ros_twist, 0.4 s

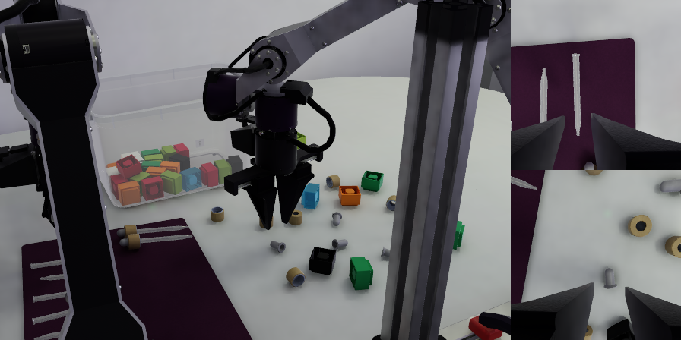R 297 -26 54, -1 -1 -100, 20 -98 0, 28. L 397 246 50, 1 0 -100, 96 -27 1, 23. Camera -355 355 518, 79 -42 -46, -47 -88 0

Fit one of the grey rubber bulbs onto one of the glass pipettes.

right_twist: {linear: {x: 0.002, y: 0.003, z: -0.013}, angular: {x: 0.02, y: 0.01, z: 0.01}}
right_gripper: {position: 0.027}
left_twist: {linear: {x: 0.001, y: 0.001, z: -0.011}, angular: {x: -0.01, y: -0.01, z: 0.05}}
left_gripper: {position: 0.022}
